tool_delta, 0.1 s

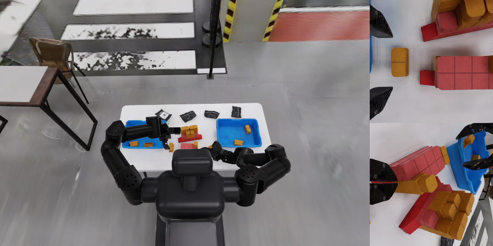R 98 1370 594, -68 57 46, 56 0 83, 2. L -144 1352 643, 18 98 -1, -5 0 -100, 77. Camera 1437, -2 86 52, 100 2 0

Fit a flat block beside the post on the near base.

R499498502500500500499 L498500502500500500501
